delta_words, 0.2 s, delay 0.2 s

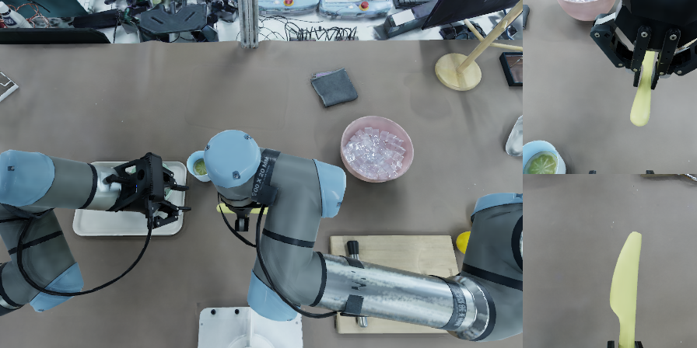R -37 661 150, 0 100 0, -2 0 -100, 19. L -173 629 164, 53 84 12, 18 3 -98, 45. Camera 823, 0 94 34, 100 0 0

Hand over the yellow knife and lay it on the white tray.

R left 35 up 7 away 8 cw 4 close 18 L right 0 tipaway 0 close 1
